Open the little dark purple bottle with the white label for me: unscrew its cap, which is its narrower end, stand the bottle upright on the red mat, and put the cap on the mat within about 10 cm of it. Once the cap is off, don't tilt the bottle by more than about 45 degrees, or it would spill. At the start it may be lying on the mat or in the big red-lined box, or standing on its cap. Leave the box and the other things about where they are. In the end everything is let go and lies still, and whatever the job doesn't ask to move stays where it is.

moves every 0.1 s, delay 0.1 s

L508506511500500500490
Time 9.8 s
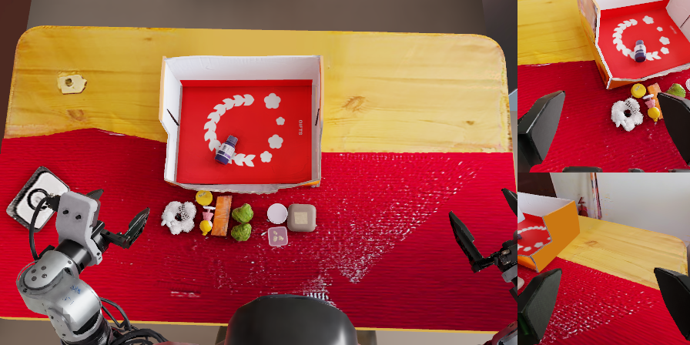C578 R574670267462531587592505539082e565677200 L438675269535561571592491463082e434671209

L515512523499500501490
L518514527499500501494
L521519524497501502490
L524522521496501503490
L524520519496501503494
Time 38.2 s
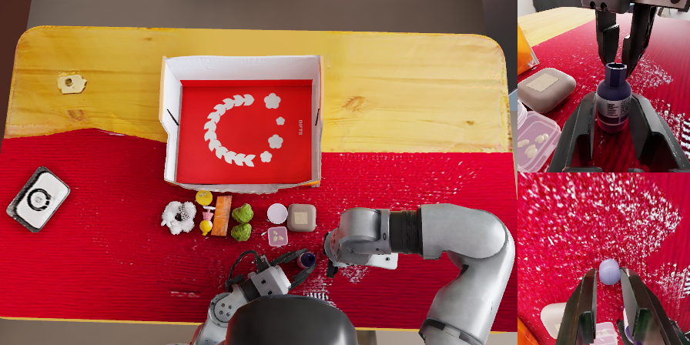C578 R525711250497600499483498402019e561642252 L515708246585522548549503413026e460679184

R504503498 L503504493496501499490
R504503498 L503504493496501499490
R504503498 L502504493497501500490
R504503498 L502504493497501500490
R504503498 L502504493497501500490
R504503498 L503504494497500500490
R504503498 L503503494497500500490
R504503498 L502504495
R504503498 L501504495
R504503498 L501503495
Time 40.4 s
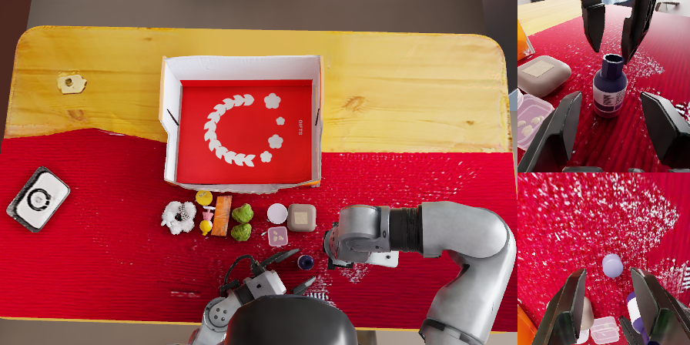C578 R525707252498600499483499401038e561639252 L511709243585525546548500412052e458676182

R514462502 L479463489
R514461501 L479459490
R510475500e507475492 L487470494
R505489499e502485496 L495483499
R503500497 L500494501
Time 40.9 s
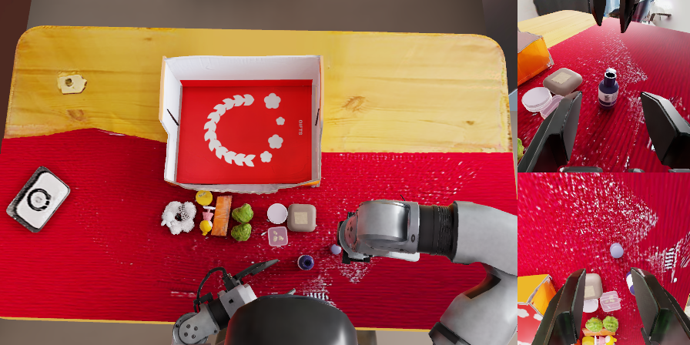C578 R529692254498600499483499401038e564628250 L503696239585524547548500412052e452667175

R505502498 L500497499
R504501499 L500497499
R503501500 L500497499
R503501500 L500498499
R504501500 L500498499
R504501500 L501498499
R503501501 L501498499
R503501501 L501498499
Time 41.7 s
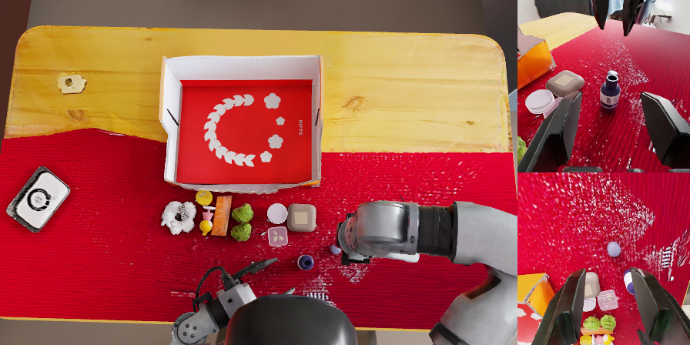C578 R529692253497600498483498401038e564627249 L503696239585523547548500413052e452667175

R504501501 L501498499
R504501500 L501498499
R504501500 L500498499
R504501501 L500498499
R504501501 L501498499
R504501501 L501498499
R504501501 L501498499
R504501501 L500498499
R503501501
R504501501
R504501501
R504501501
R503501501
R503501501
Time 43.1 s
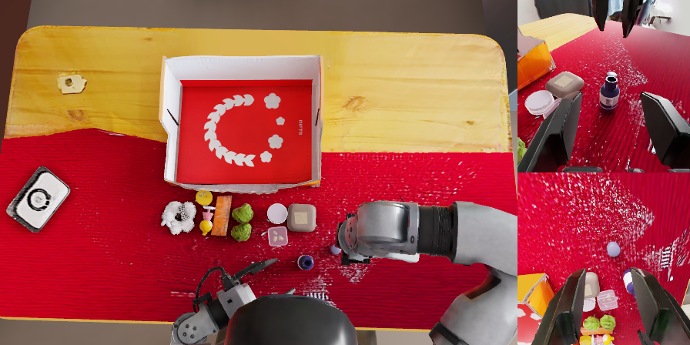C578 R529692253497600498483497401038e564627249 L503695239585523547548500412052e452667175

R503501501
R504501500
R504501500
R504501500
R503501501
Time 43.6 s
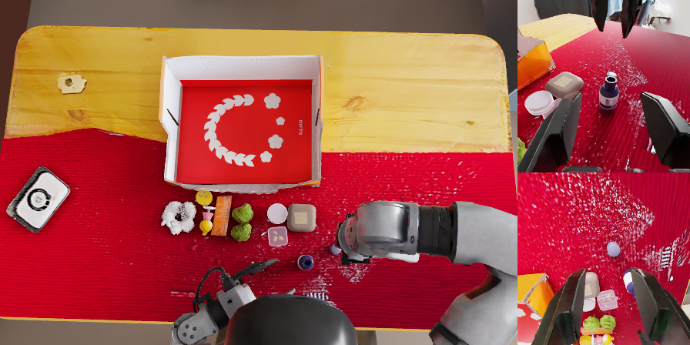C578 R529692253497600498483497401038e564627249 L503695239585523547548500412052e452667175

R504501501
R504501501
R504501501
R503501501
R504501501
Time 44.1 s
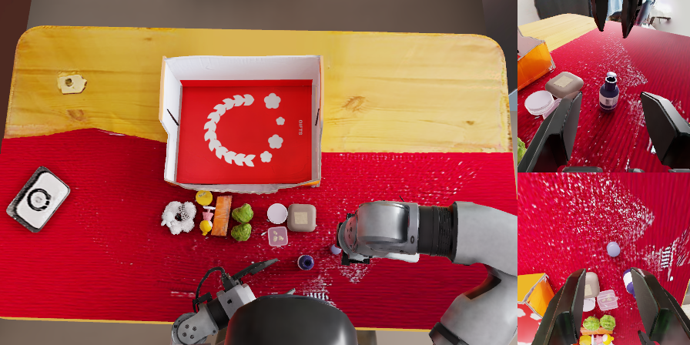C578 R529692253497600498483497401038e564627249 L503695239585523547548500412052e452667175

R504501501
R504501500
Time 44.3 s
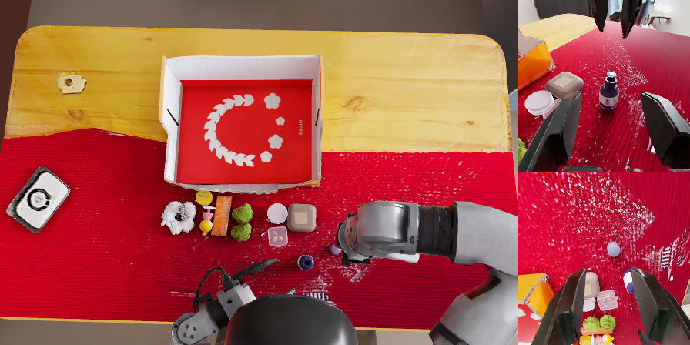C578 R529692253497600498484497401038e564627249 L503695239585523547548500412052e452667175

done
